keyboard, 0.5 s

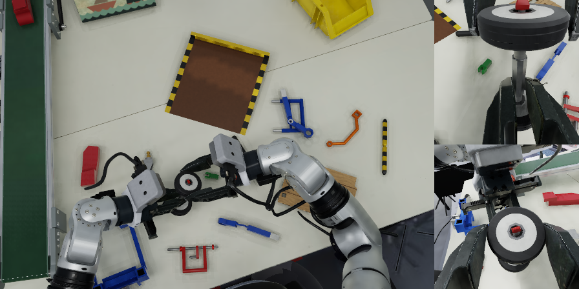R -49 807 216, -95 22 -22, -17 20 96, 48. L -67 855 203, 82 48 31, 41 -12 -90, 10. Camera 947, 0 94 34, 100 0 0

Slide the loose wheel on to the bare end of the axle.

R> f1 z16 L> d1 r3 w1 x10
